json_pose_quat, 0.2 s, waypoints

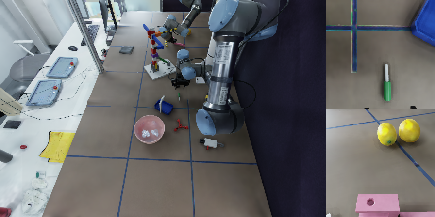R 329 -441 34, -32 -63 -71, -91 41 5, 12. L 275 262 85, 0 0 -100, 100 4 0, 57. Camera 360 1117 1016, 3 -58 -82, -100 -4 -2
{"right": {"position": [0.329, -0.441, 0.034], "rotation": [0.331, 0.511, -0.771, 0.187], "gripper": 0.012}, "left": {"position": [0.275, 0.262, 0.085], "rotation": [0.001, -0.692, -0.722, 0.000], "gripper": 0.057}}

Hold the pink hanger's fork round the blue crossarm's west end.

{"right": {"position": [0.328, -0.441, 0.029], "rotation": [0.336, 0.512, -0.769, 0.184], "gripper": 0.000}, "left": {"position": [0.276, 0.262, 0.086], "rotation": [0.000, -0.692, -0.722, 0.001]}}
